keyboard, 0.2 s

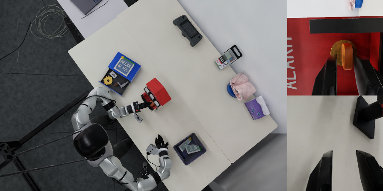R 84 1411 -36, -23 58 78, 45 -65 61, 24. L 36 1368 157, 96 1 28, -1 100 1, 17. Camera 1504, 0 99 15, 100 0 0

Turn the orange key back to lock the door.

-
